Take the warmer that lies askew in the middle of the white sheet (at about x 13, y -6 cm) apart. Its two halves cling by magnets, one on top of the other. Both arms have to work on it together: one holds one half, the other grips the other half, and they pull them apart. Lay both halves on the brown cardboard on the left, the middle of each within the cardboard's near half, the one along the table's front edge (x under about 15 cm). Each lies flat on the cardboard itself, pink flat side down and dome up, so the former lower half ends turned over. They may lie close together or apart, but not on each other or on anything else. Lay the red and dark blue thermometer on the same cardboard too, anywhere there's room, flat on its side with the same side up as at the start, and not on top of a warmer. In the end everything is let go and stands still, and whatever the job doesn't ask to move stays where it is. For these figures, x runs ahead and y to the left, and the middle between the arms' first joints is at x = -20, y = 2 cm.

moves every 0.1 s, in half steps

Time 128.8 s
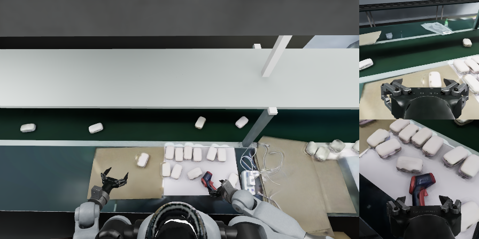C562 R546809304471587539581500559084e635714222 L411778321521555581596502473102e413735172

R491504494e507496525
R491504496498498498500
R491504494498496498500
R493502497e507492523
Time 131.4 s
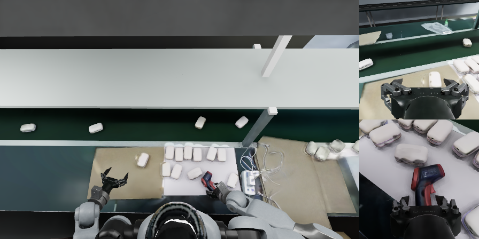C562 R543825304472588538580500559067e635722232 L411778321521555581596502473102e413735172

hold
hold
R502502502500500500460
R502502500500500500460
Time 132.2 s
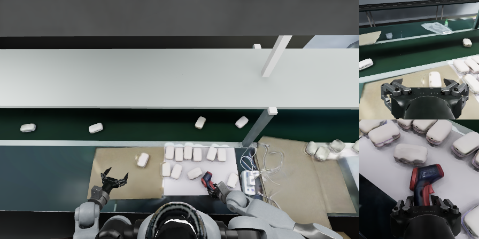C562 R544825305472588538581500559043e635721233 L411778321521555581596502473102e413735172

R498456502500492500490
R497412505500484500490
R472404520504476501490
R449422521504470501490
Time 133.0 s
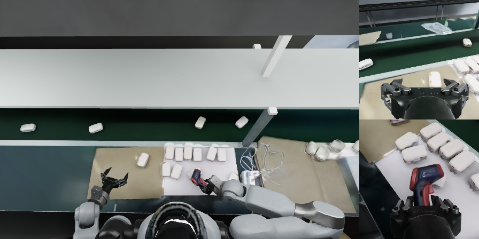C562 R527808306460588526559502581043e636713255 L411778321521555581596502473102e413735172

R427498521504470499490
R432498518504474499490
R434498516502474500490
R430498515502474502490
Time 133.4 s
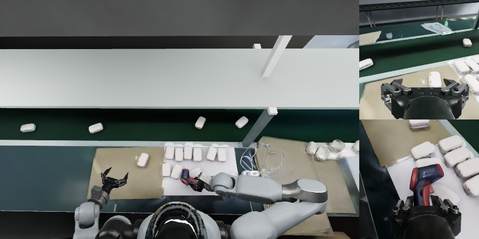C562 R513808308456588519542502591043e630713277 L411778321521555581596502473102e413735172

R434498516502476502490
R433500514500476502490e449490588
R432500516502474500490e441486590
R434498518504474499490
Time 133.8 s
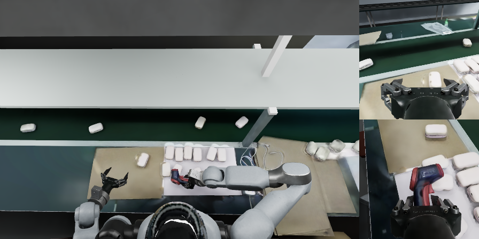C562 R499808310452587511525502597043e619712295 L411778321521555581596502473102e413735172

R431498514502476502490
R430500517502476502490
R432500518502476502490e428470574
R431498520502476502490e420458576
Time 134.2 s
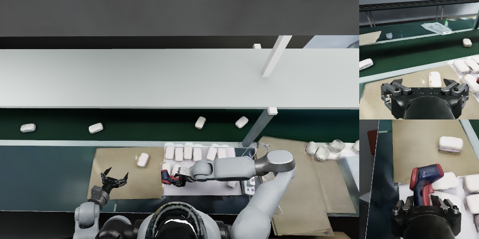C562 R485808311450587502508502600043e606710308 L411778321521555581596502473102e413735172

R433500520502474500490
R434498518502476502490
R430498519504476501490
R428500517502474502490e407460552
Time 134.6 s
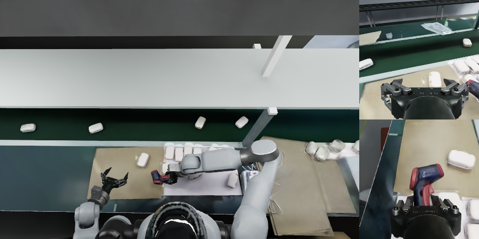C562 R471809313450586493489502599043e591705319 L411778321521555581596502473102e413735172

R430498517502476502490e405454546
R435500524504478499490
R428500519502476502490
R430498519502476502490
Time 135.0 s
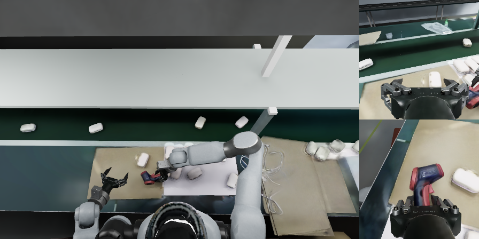C562 R458809314452586484471502596043e573700326 L411778321521555581596502473102e413735172

R435512520502478502490
R439524519502478502490
R454526514502484502490
R475530509502494502490e479544496
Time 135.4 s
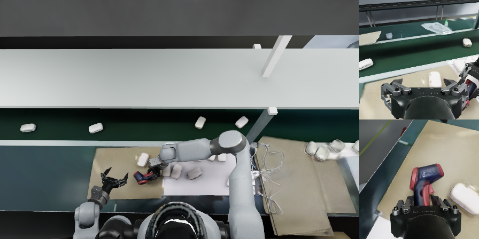C562 R448813317453586479459500591043e560702328 L411778321521555581596502473102e413735172

R491536504e501554494
R495532497
R496524501
R495518503
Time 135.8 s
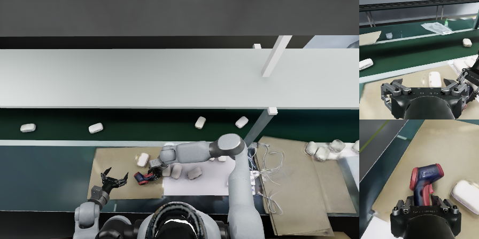C562 R447819317453586479459500591043e560709327 L411778321521555581596502473102e413735172

R494516499e503534493
R494512501e507536493
R496510499
R496510503
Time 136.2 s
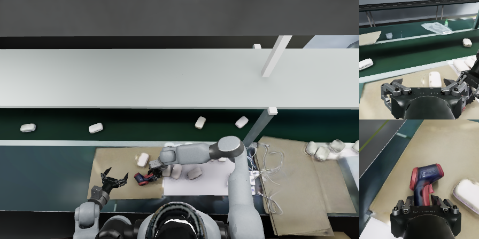C562 R447822317453586479459500591043e560714326 L411778321521555581596502473102e413735172

R496512503
R496510501
R496504499e503520495
Re505518495
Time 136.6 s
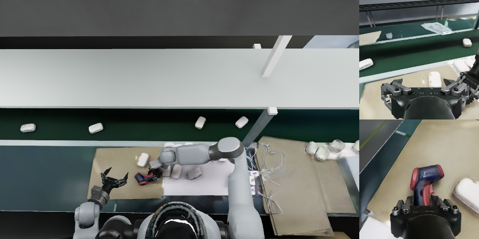C562 R447824317453586479458499591043e560716325 L411778321521555581596502473102e413735172

hold
hold
hold
hold
R498498502500500500524
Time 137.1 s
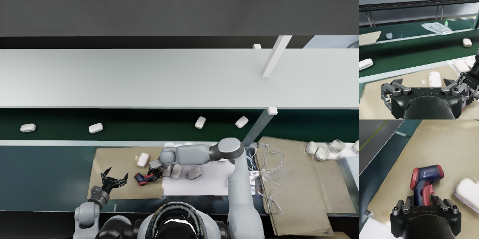C562 R447824317453586479459500591044e561717325 L411778321521555581596502473102e413735172

R498498502500500500524
R500500502500500500521
R502502500500500500507
hold
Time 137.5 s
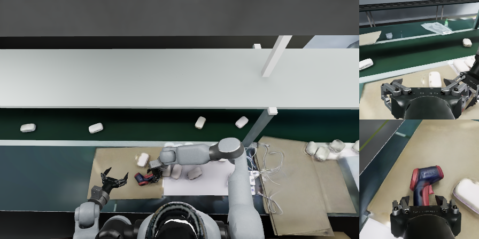C562 R446824317453586479459500591065e561716325 L411778321521555581596502473102e413735172

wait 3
R511458504
R520414508
R546410517
R572432514e580458492
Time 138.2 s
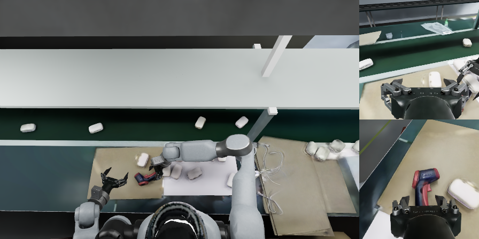C562 R454811319453586479459500591065e569709325 L411778321521555581596502473102e413735172

R581468508e581478485
R573488505
R570498502500500498500
R573500505500502498507
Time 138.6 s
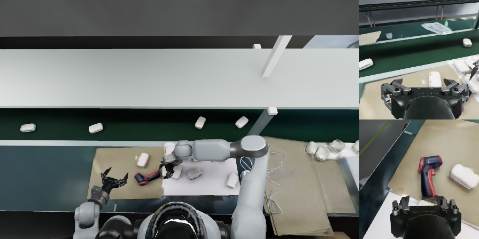C562 R467809321453586479459500591065e582706323 L411778321521555581596502473102e413735172

R571500506500500500507
R573502505500500500505
R571500506
R572500503
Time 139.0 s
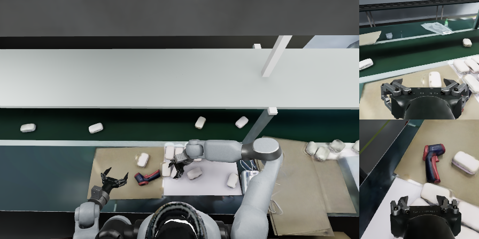C562 R484809322453586479460500592072e595702317 L411778321521555581596502473102e413735172

R573500505
R573500505500502498505
R571500508502502498505e555500462
R571500506e555504460
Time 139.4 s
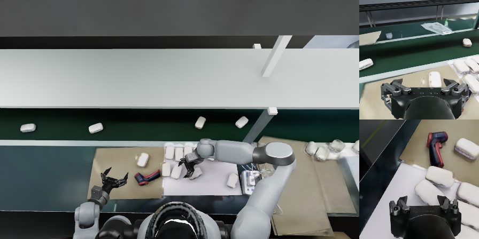C562 R499810324454587480460500592076e606700311 L411778321521555581596502473102e413735172

R566500503
R568500502
R565500507
R542500506
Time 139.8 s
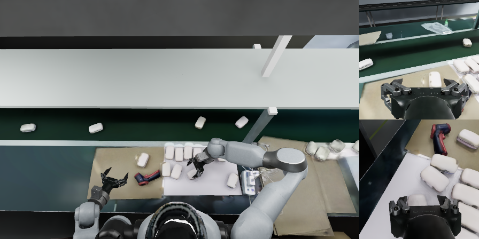C562 R512811324454586480460500592076e614699303 L411778321521555581596502473102e413735172

R534500505500502500505e522504477
R534498505500502500505e522504477
R531500504
R526500505
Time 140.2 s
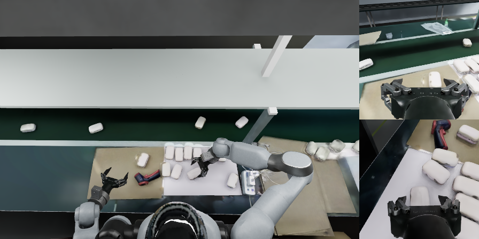C562 R518811325454586480461500592081e618699299 L411778321521555581596502473102e413735172

R523500503
R520498506
R515498505
R513500505
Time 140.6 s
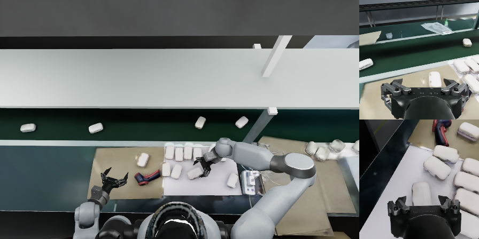C562 R521811325454586480461500592081e619699298 L411778321521555581596502473102e413735172

R515500505
R515498505
R511498506
R505498503
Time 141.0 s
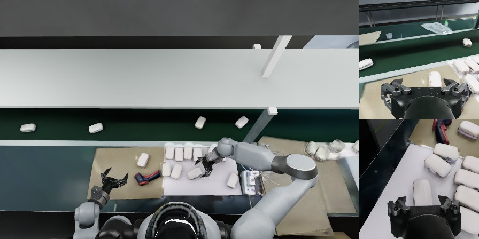C562 R524811325454586480461500592081e620699297 L411778321521555581596502473102e413735172

R503498504
R503498504
R500498502
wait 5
R493514495500498500495
R486526493500496500495
R481532490
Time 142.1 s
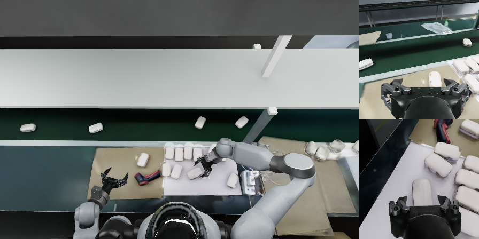C562 R522814325454587480460500592077e619700298 L411778321521555581596502473102e413735172

R486528491500498500500
R488522492500498500500
R491518494
R491514496498498500500
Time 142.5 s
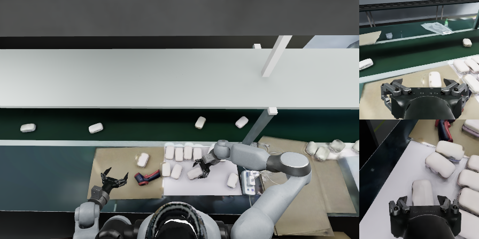C562 R520818324454587480459500591077e617702300 L411778321521555581596502473102e413735172

R493514493
R493514493500498500500
R493514493
R493512495
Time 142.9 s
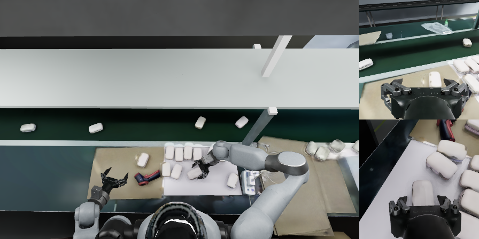C562 R519820323455587479458500591077e616703301 L411778321521555581596502473102e413735172

R495508497
R497504496
hold
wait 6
R500500500500498500460
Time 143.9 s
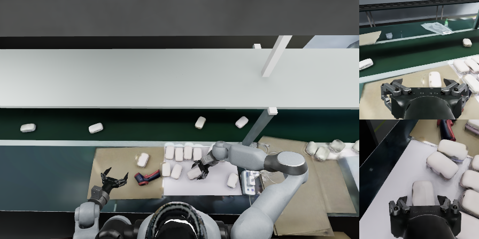C562 R519821323455587479458500591071e616704301 L411778321521555581596502473102e413735172

R500500500500498500460
R500500500500500500460
R500500502500500500460
R500500502500500500460
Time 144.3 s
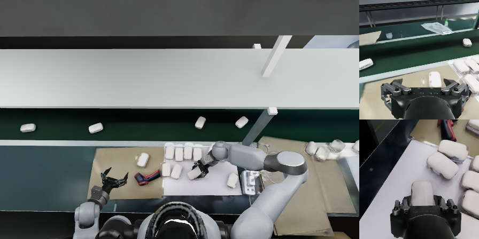C562 R519821323455587479457500590057e616703301 L411778321521555581596502473102e413735172

R500500502500500500460
R498470500497502505490
R496440501494504509490
R493422506494504511490 Le477476497
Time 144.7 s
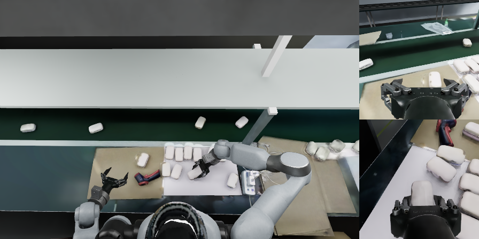C562 R519814322451584477459502591057e618702299 L411778321521555581596502473102e412735172

R483430506490506519490 Le471468496
R475440505485510526490e519516474 L502504498
R473454508481514528490e516528476
R469460506481514528490
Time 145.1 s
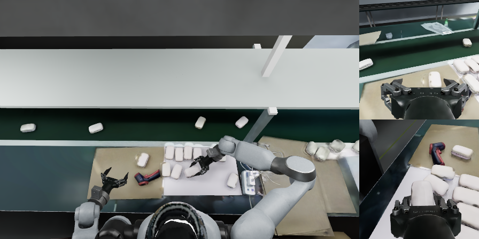C562 R513802323435571471465506593057e621704295 L411778321521555581596502473102e409732172

R469462506481512528490 Le471468498
R469460506481512528490 Le467464497
R471464506481514526490 L524494497501510487500
R469462506481514528490 L547484500503520477500
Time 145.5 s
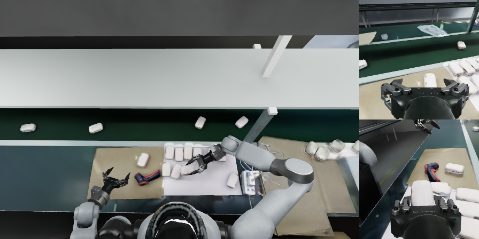C562 R506794323420551469472513595057e621709294 L416777321529553580594496467102e405728172

R468462505481512528490 L547482502505522474500
R468462505479512529490 L546480505505522473500
R466462503479512529490e496544489 L546482505505522473494e448490527
R466464503481512528490e495546487 L548484504505522473494e447492531
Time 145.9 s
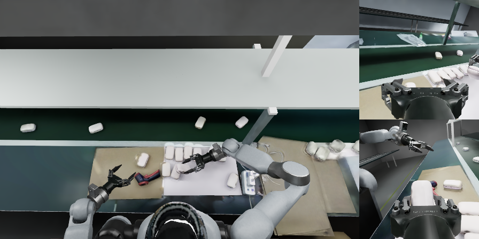C562 R499786324409529471477522595057e620716292 L427772321553541574585480451099e398729177

R466460503481512528490 L549486500503522473493
R466460503481512528490 L548484504503522473500
R466460503481512528490 L548484504505522473495
R465460501479512529490 L546484505505522473500
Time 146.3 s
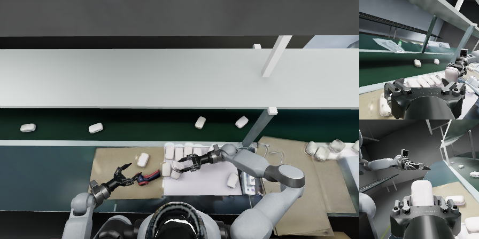C562 R493778325403506477480531593057e618723291 L438769321573526564569466436093e391732185

R465458501480512531490 L546486505503522473500
R465460501482512530490 L546484507503520473500
R465462501481510528490 L548484504503520473495
R465460501481510528490e482552481 L548484504503522473495
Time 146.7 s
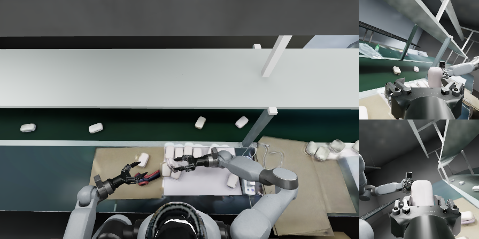C562 R486770325402483487481540590057e615731289 L450765321586508550548456424089e386739195

R466458503482512530490e479556478 L546486507502522471494
R466458503480512531490 L546486507502520471500
R465458501479512529490 L546488507503520473500
R467458499481512528490 L544488507503520475500
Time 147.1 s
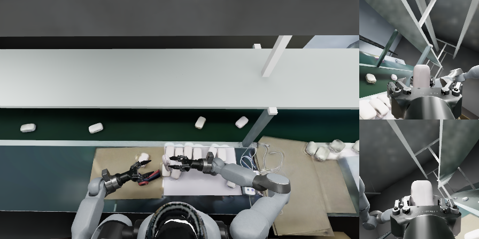C562 R479762327408462500480549585057e611741286 L461761321593488533524451416085e384747208

R479472496490506519490 L522496508501510485500
R491486496497500507490 L517504513497500496495
R500492502 L523504514498496498495
R500494502e500508492 L527500513
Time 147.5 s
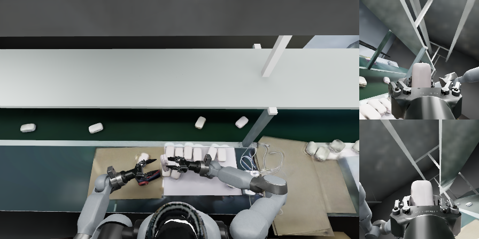C562 R477760326410457502478550584057e609744285 L467760323594483530519450415081e385751213

R500494502e500508492 L519502510
R500496502 L514502509
L512504508
L509502506
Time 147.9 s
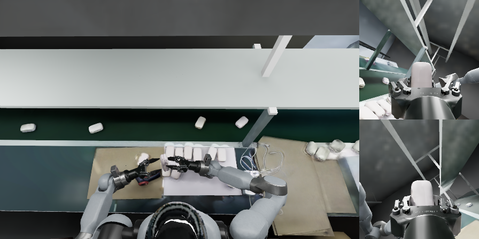C562 R477759326410457502478550584057e609745284 L470760324594483530519451415081e387753214

L507502507
L507504507
L506504507
L506504507
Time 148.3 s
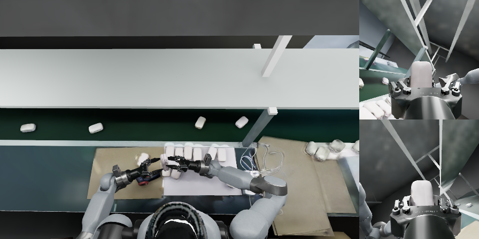C562 R477759326410457502478550584057e609745284 L473760325594483530519451415081e387754214

L501504506
L499504504
L497504505
L495502505
L495504505
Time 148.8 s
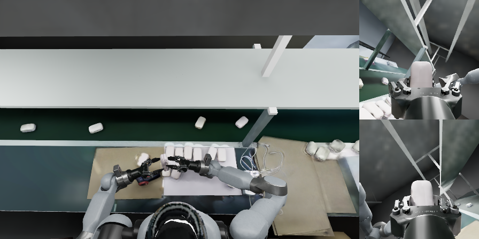C562 R477759326410457502478550584057e609745284 L474760325594483530519451415081e388754214

L495504505
L496502503
hold
hold
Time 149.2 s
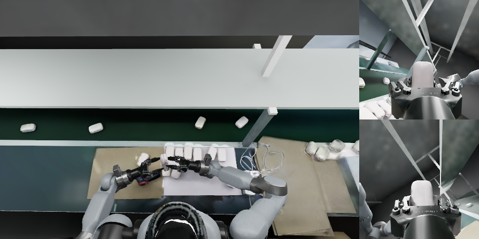C562 R477759326410457502478550584057e609745284 L473761325593484532520450416081e387754214

hold
hold
L504500501500500500488
L506500501500500500488
L504500501500500500460
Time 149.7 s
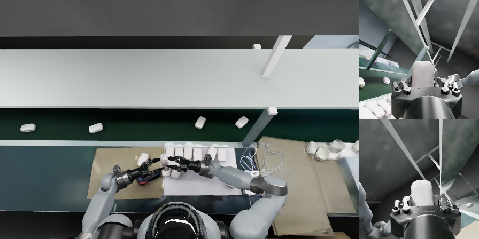C562 R477759326410457502478550584057e609745284 L474761325593484532520450416066e387753214

L502500502500500500460
L502500502500500500460
L502498502500502500460
L502500500500502500460
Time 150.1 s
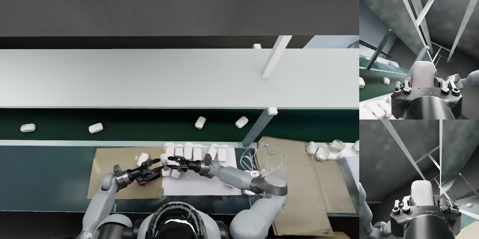C562 R477759326410457502478550584057e609745284 L474761326593484531520450416057e387754215

L500500500500500500460
R504500501 L489500496
R511500502 L478500492
R516500507 L466500493
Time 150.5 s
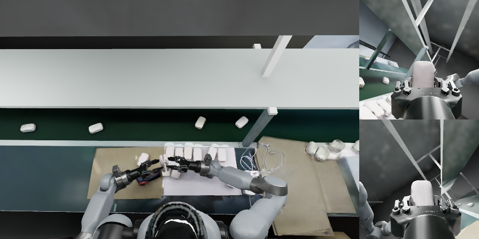C562 R478759325410457501477550584057e609744284 L471761324594483531519450416057e386753214

R519502510 L462502496
R514502509 L469502496
R512502510 L475500497
R510502510 L479500498
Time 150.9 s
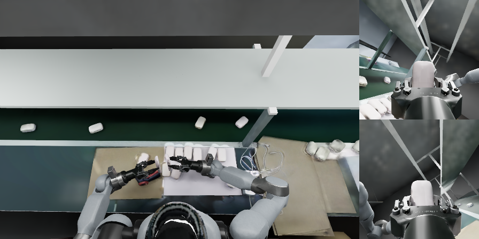C562 R480759326410457501477550584057e610744283 L466761323594484531519450416057e385750212

R510502508 L481500498
R510500508 L483500497
R510500508 L485500499
R508500509 L485500499e484484503
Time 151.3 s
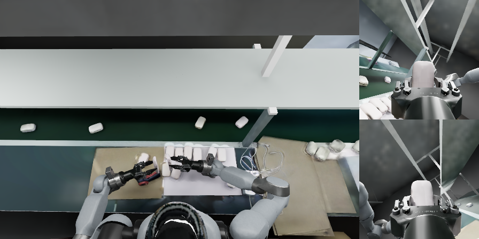C562 R481759326410457501477550584057e611744283 L464761323594484531519450416057e384749212

R508500509 L484500499e482482504
R506500509 L490502500
R506500507 L496500501
R504500507
R504500507
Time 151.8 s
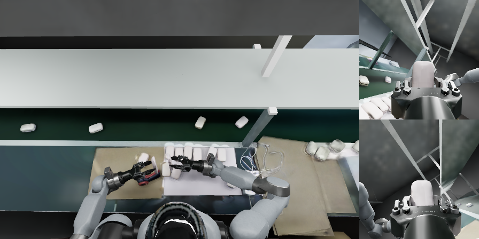C562 R482759327410457502478550584057e611743283 L462761322594484531520450416057e382747212

R503500505
hold
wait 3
R490518490505500487490 L478518494501506516490
R479536480510498471490 L459536490505512532490
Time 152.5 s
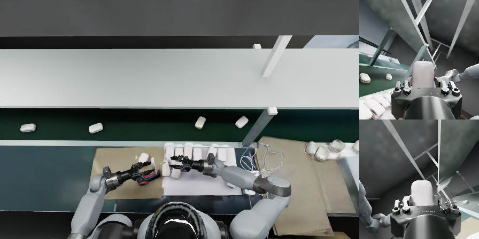C562 R481762326407464501482549585057e612741283 L459763322595491528521452415057e379744213

R476536472512496467490 L448542494506512538490
R475534470512496467490 L449544492505512536490
R475534468512496469490 L449544492503514536490e451436529
R475534468512494469490e514480499 L449542492503514536490e451430531
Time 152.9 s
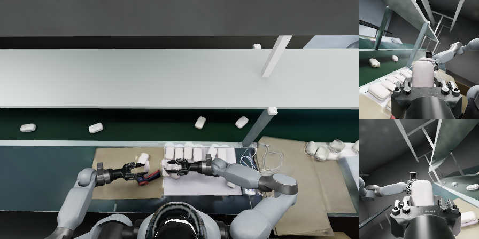C562 R476772321401488497492545589057e616735284 L449771320597516519524461411057e369733219

R475534468512494467490e512482500 L449542490505512536490
R475530470512496469490 L451544490505512536490
R473530469512496469490 L451542490503514536490e468438525
R473534467512496467490 L449540492503514536490e471436526
